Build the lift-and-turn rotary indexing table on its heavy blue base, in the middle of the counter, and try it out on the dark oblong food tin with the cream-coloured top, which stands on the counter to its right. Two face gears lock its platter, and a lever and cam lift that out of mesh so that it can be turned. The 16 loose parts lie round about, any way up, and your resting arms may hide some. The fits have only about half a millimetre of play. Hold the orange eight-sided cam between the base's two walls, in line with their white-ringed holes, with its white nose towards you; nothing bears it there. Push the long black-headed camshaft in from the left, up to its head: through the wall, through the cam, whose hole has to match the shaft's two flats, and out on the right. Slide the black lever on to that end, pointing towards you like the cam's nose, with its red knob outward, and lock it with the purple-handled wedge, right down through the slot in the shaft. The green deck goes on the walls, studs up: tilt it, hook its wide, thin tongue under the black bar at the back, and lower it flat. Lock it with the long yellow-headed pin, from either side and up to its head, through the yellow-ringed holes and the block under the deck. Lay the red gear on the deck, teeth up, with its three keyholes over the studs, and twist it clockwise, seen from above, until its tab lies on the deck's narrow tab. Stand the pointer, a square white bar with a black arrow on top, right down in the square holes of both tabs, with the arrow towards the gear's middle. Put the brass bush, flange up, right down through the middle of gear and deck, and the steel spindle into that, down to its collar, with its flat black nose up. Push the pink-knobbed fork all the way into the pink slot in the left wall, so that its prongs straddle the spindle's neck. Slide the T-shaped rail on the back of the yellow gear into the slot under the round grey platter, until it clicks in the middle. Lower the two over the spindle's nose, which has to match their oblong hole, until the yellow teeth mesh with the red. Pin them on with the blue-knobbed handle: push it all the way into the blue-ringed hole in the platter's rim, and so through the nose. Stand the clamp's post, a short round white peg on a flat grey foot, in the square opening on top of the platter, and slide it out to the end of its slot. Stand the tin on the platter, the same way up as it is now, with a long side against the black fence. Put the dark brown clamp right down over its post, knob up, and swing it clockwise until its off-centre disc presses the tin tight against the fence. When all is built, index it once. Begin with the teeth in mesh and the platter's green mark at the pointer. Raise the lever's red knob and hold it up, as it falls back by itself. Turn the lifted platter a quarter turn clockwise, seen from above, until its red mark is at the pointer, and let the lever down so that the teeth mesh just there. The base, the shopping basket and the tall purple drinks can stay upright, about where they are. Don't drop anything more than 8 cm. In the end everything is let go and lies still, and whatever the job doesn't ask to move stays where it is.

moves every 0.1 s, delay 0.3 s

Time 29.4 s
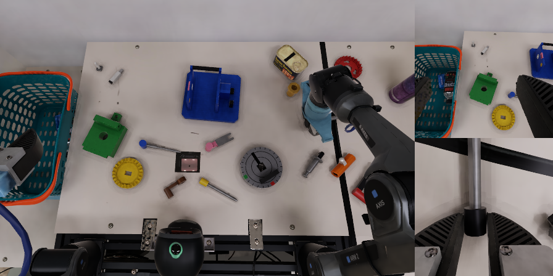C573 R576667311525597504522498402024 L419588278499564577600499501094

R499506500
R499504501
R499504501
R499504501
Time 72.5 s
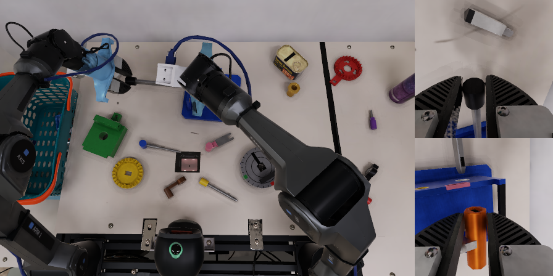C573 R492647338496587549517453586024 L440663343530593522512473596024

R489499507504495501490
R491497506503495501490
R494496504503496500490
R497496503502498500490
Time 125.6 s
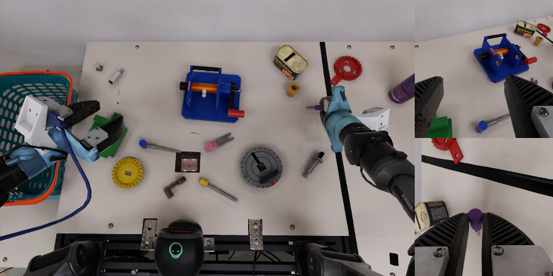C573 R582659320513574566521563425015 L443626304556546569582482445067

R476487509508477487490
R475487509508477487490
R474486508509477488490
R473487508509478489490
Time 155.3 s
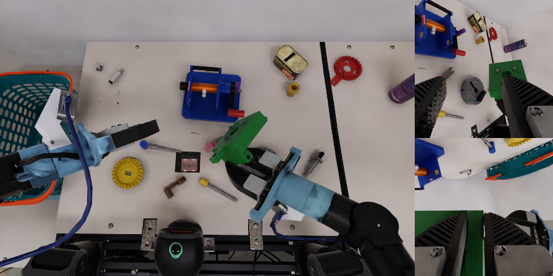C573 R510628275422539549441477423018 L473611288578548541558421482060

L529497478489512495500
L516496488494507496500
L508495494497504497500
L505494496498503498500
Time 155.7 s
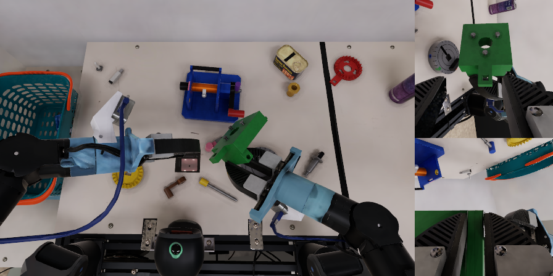C573 R510628275422539549441477423018 L490613278587547513548413490060

L504494496499503498500
L504495496499503498500
L503496497499503498500
L503496497
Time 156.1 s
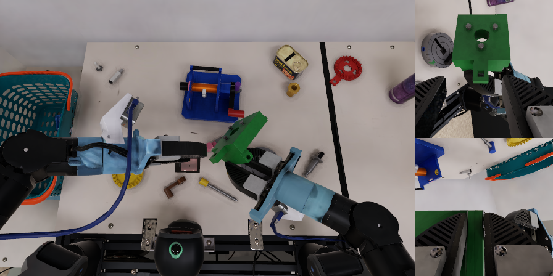C573 R510628275422539549441477423018 L492613277588546510547412492060

L502497499
L501498500
hold
hold
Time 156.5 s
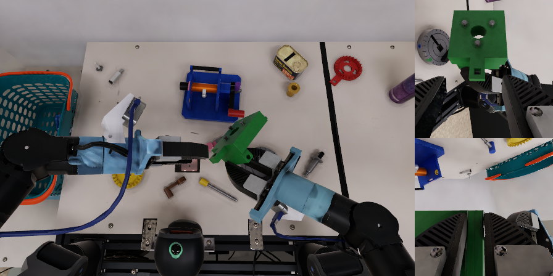C573 R510628275422539549441477423018 L493612276589545507546411492060

hold
L508506502
L516510502500499500500
L519513504
L515513506500497500500
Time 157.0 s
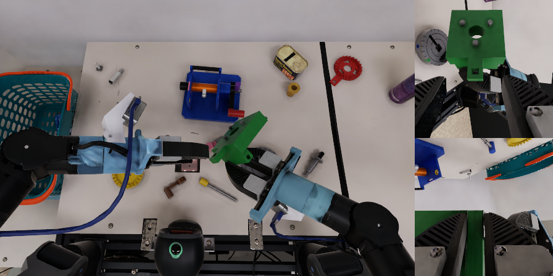C573 R510628275422539549441477423018 L494612276589545507545411491060

L512512506500497500500
L511509505
L510507504
L508506504
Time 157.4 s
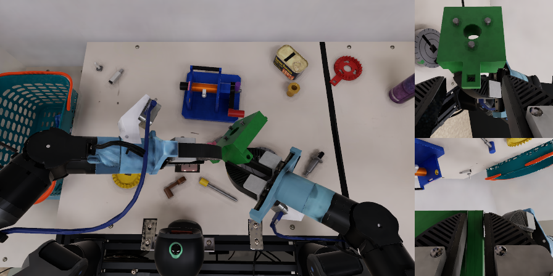C573 R510628275422539549441477423018 L500614276590543506544411491060

L508505505501498500500
L507503505
L503502503
L499503501
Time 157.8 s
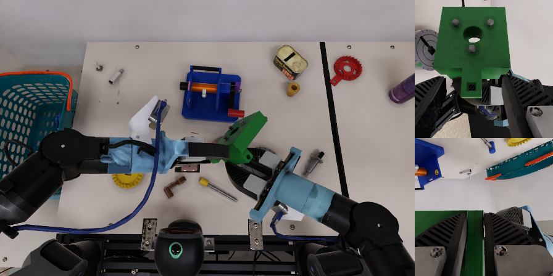C573 R510628275422539549441477423018 L503616276590543506544411491060

L498503500
L498503500
L498503500
L498503500
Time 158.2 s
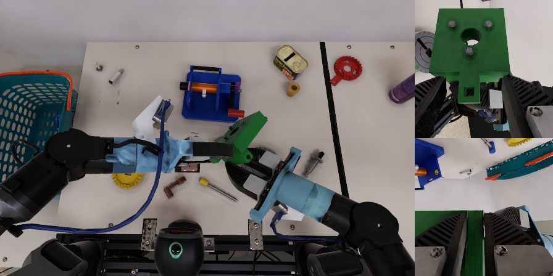C573 R510628275422539549441477423018 L504616277590543507543410491060

L498503500
L498503500
L498503500
hold
hold
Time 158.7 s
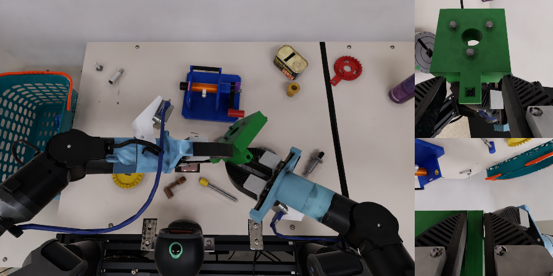C573 R510628275422539549441477423018 L504616277590543508544410491060

hold
L500499500500500500460
L500499500500500501460
L500500500500500501460
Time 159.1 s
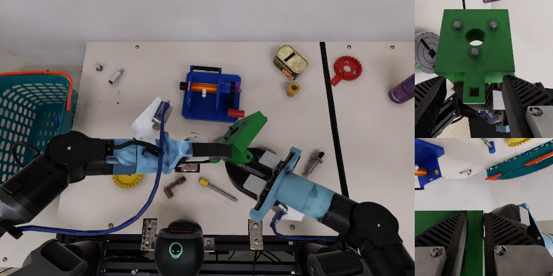C573 R510628275422539549441477423018 L504617277590543508544411491060

L500499500500500500472
L500499500500501500479
L500500500500501500478
L500499500500500500478
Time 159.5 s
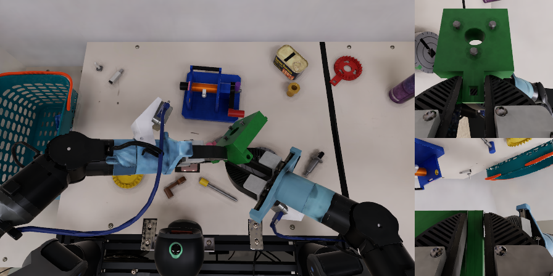C573 R510628275422539549441477423018 L504617277590543508544411492022

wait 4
R500500500500500500514
R500500500500500500509
R500501500500500500507
R501504498
R501505498 L501498501
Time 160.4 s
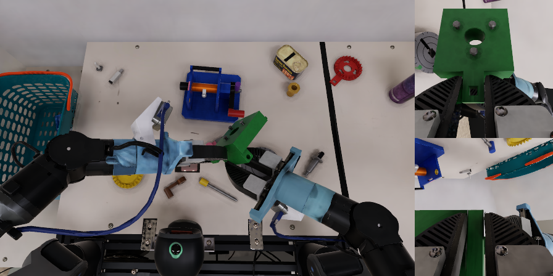C573 R510628275422539549441477423019 L504617277590544508544411491022

R500505497 L501498501
R507500492 L501498500
R513497489500499499500 L501498500
R515495486
R508497488
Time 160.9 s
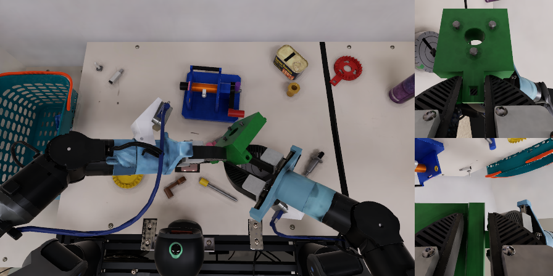C573 R510626275422537550440477423027 L504617277589545508545411491022

R507497490
R508497492499500499500
R509497493
R508497494
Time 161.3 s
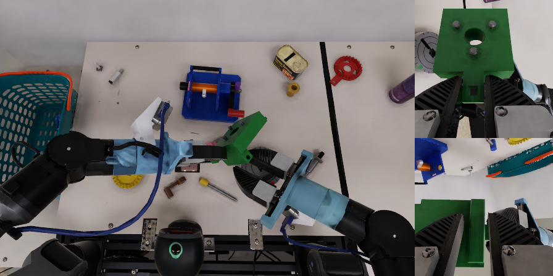C573 R514625273422538550440479423027 L504617277589544508545411491022

R507496494
R507496494
R505497495499500499500
R502498496
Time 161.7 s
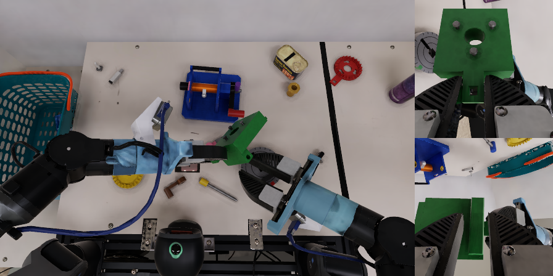C573 R517624270422538550440479423027 L504617277590544508544411491022

R500500498499499500500
hold
hold
hold
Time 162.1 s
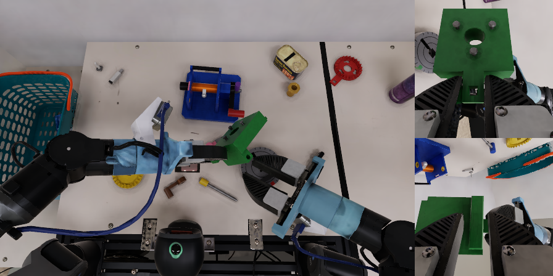C573 R519623269423539550440479423027 L504617277590544508544411491022

hold
R501497498507500497500 L497506510503499508490
R503494497514500493500 L495512520506497516490
R504491496521500490500 L493515530509495521490
R503490495522501489500 L491516535511494523490
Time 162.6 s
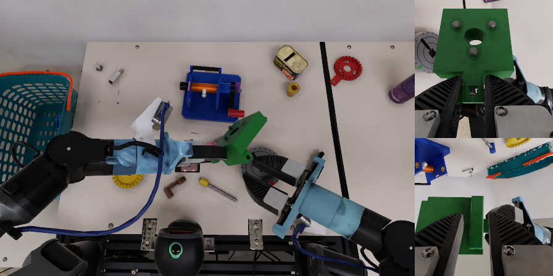C573 R519623269423539550440479423027 L504617277589544508545411491022

R502491494522500489500 L490515537512493523490
R502492495521500488500 L490514536512493523490
R503493496521500487505 L490512537513493523490
R503493496521500487505 L490511539513493523490
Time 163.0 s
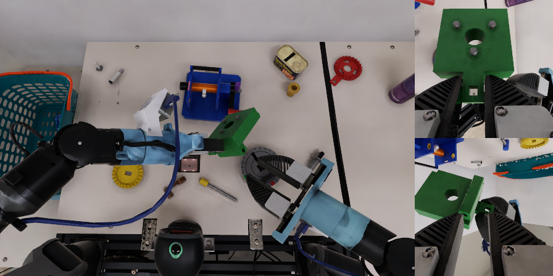C573 R521621269427536559438502422027 L502622283578562513563423486022

R502495496520500486506 L490509542513493522490
R502496495519499486500 L490508541513493522490
R503496496519499485500 L490508540513493523490
R504497497519500485500 L490507540513493523490
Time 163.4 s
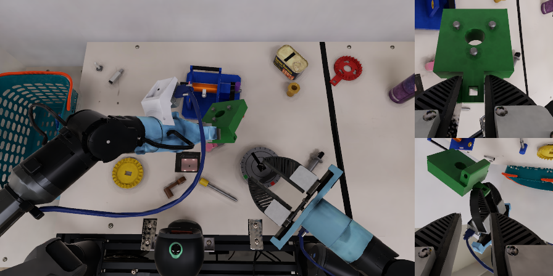C573 R523619269433532567440530426032 L498628292558578523582445483022

R506498500520501484506 L491506541512493523490
R510500503520503483506 L491505541512494522490
R512500505520504482506 L491505541512494522490
R511500505519504481500 L491505540512495522490
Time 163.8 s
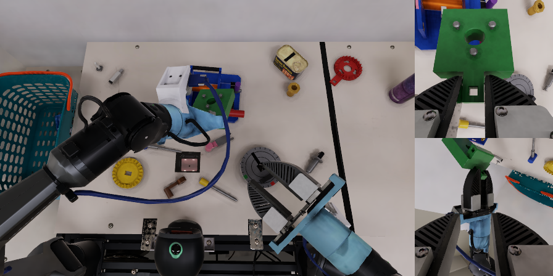C573 R523617268436528572448553433036 L495633302534588532594470484022

R511501505518504481505 L492506536511495518490
R510501505518504480500 L493508532510496515490
R508501504517503480505 L496502523509497509490
R508501504517502480500 L499496517508499504490
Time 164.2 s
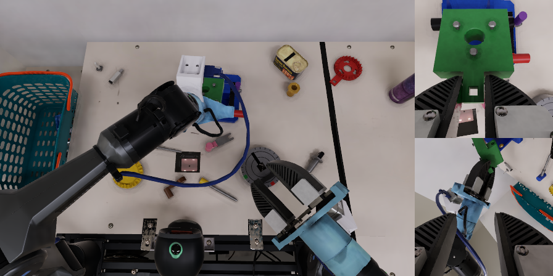C573 R525616269441524577458572445042 L493637310512591539599493486022

R507500504516501480505 L500492512506499501490
R508500505516501479500 L500491511506499500490
R510499507516502479505 L500491510506499500490
R510499507516502478500 L500492510506500500490
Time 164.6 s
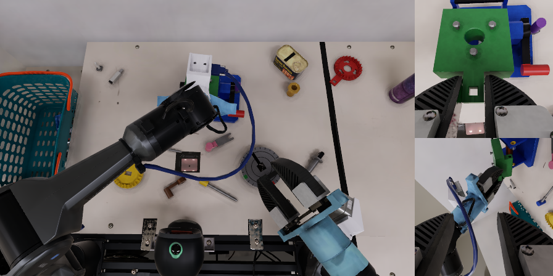C573 R529617271449521583476590463049 L491640315499590543599506488022

R511499508515502478506 L500492509505500500490
R511499509514501478505 L502494507504500500490
R511499509513500477506 L503495504
R512499511512499477500 L503497502
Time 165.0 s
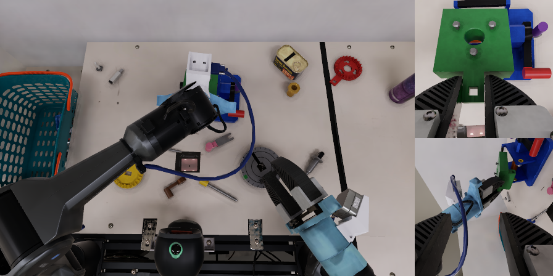C573 R531616272453519586499597477055 L491640317498589545599508490022

R514499512511499477506 L502500501
R515498514511499476505
R515497515510498476505
R514497515510497476500
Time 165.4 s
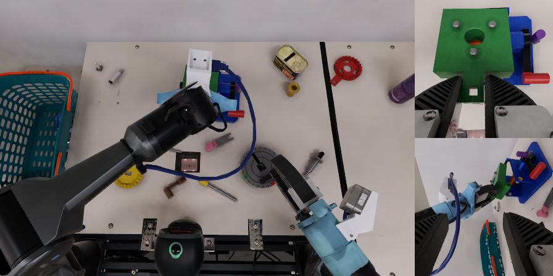C573 R534616275455520587523597490062 L491638318498588548599508490022

R514496516510496476500
R515496517510495476500
R514496517510494476500
R513496517510493476500
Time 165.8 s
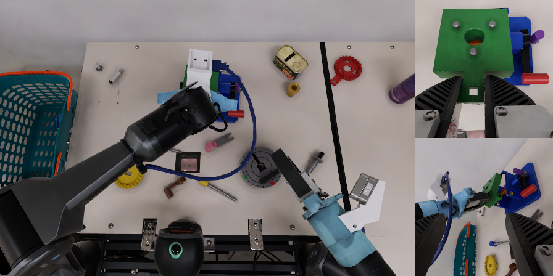C573 R537615279456523587547588500068 L491638318498588548599508490022

R510497516510491476500
R510497517510491477500
R510497519510491477500
R511498520510491477500
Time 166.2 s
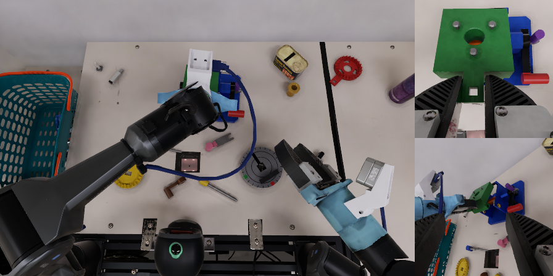C573 R541614284456527586567573511068 L491639318498588548599508490022

R512500522510491477500
R513502524509490477500
R513508527508489478500
R513512527507489480500
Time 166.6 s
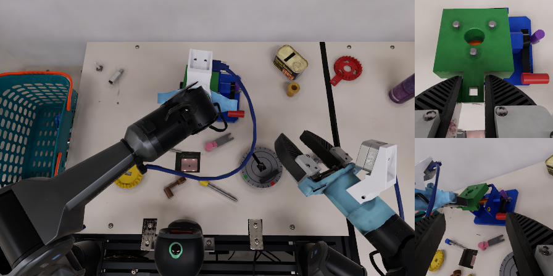C573 R543613290452531582580554527068 L491639318498588548599508490022

R511511521505492485500
R509510517504494489500
R506509514503495491500
R505510513502496492500
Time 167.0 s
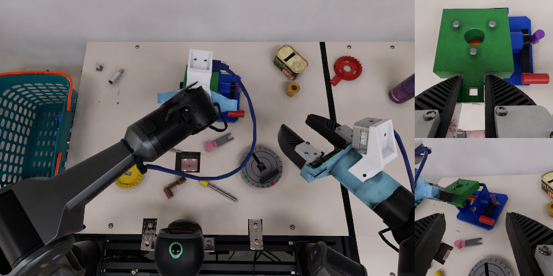C573 R545616297448537577585534541068 L491639318498588548599508490022

R505508512502497493500
R505507511502498495500
R505506510502498495500
R505505510502498495500
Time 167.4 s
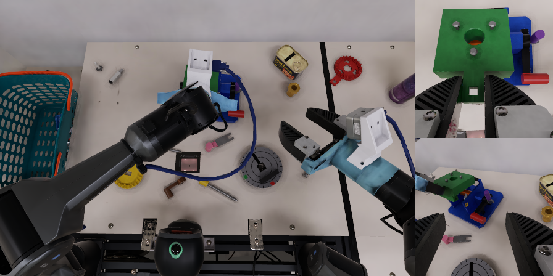C573 R546620301446540574584527547068 L491639318498588548599508490022

R505505510502498495500
R505505509502499496500
R504503507501500497500
R503501505
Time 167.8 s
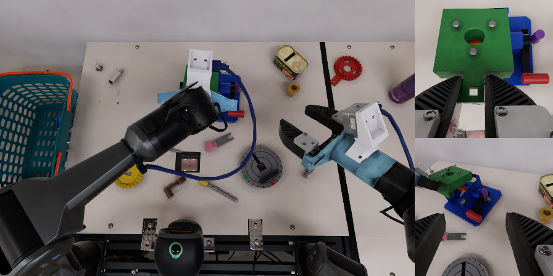C573 R547622304445542572583524550068 L491639318498588548599508490022

R503499504
R503500504
R503500504
R502500503
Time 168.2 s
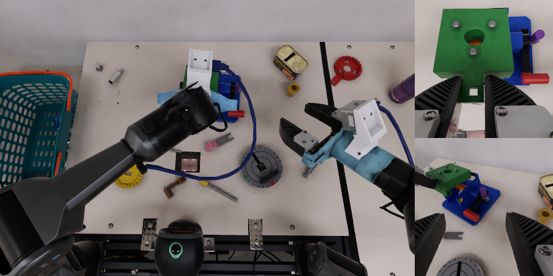C573 R547623305444543571583522552068 L491639318498588548599508490022

R502499503
R501499502
hold
hold
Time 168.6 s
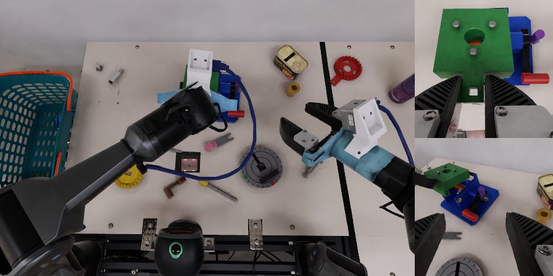C573 R548623305445543571583522551068 L491639318498588548599508490022

hold
hold
L500503500
L499505501499501499490
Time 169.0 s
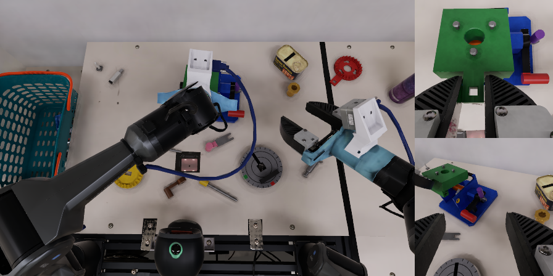C573 R548623306446543572584521551068 L491639318498588548599508490022

L499508502
L499511501
L498511499
L499512498
L500512498
L500512499
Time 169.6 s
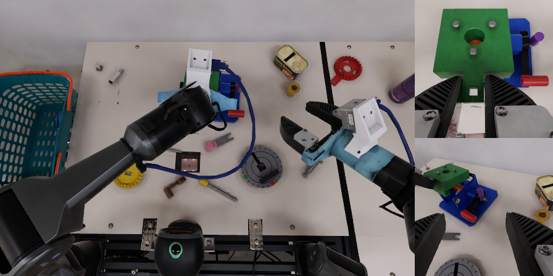C573 R548623306446543572584521551068 L492639319499588548599507489022

L502508499499501499490
L504504498
L505501498500501499490
L505501497
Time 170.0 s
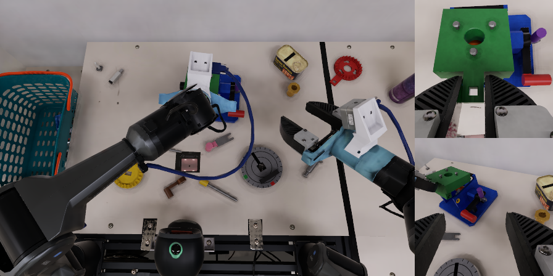C573 R548623306446543572584521551068 L492642319500588548599507488022

L506502496499502499490
L509503495498503499490
L509503495498503499490
L510502495498503498490
L510502495498504499490
L507502496498503498490
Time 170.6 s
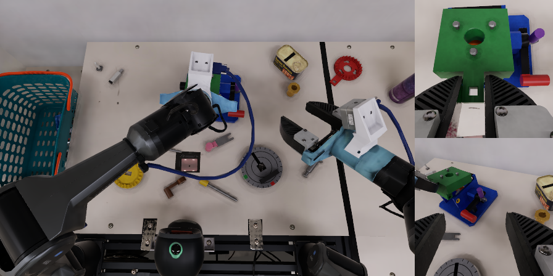C573 R548623306446543572584521551068 L493642319501588548599506488022

L504501496498503497490
L501501496499502496490
L502502496499502496490
L502502496499502495490
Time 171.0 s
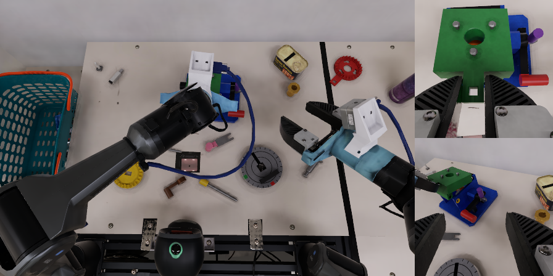C573 R548623306446543572584521551068 L493642319501588547599506487022

L502502496499502495490
L501503498498501497490
L501505501
L501506502498501500490
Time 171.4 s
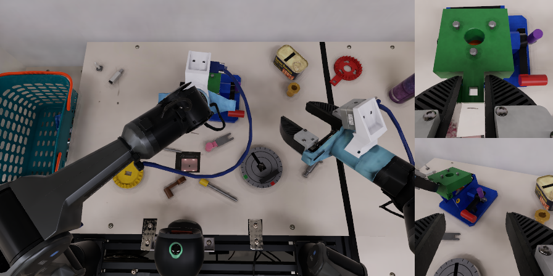C573 R548623306446543572584521551068 L492642319504588547599502487022

L502505504
L502504506498500501490
L501503505
L501503505
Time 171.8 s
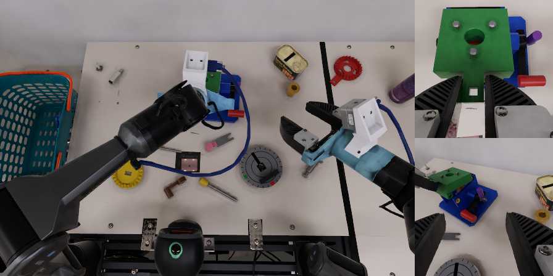C573 R548623306446543572584521551068 L492642320506588546599500488022

L501503507
L501503507
L500500500500500500490
hold
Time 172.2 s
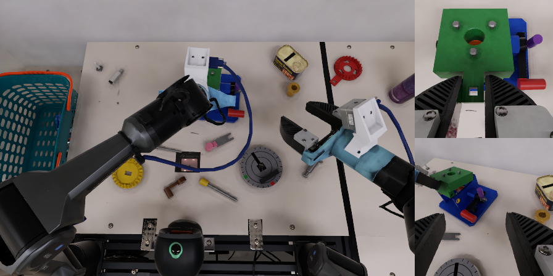C573 R548623306446543572584521551068 L493642321504589545599501489022

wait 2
L500501500502500500490
L501501498504500500490
L501502497506500500490
L501503497506500500490
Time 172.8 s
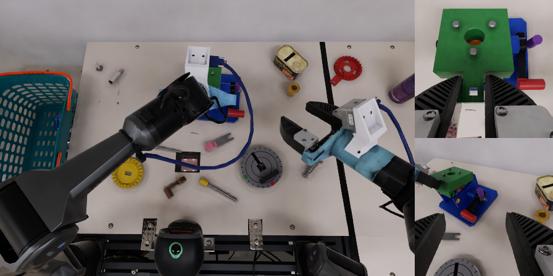C573 R548623306446543572584521551068 L493642321504589545599501489022

L500504496507500499490
L500505496507500499490
L501503496505500499490
L501503496506500499490
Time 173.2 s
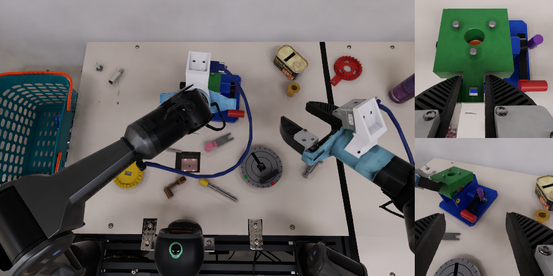C573 R548623306446543572584521551068 L493643321504586550599502489022

L500504496506500499490
L501505495507500499490
L501505495507500499490
L501506495508500499490
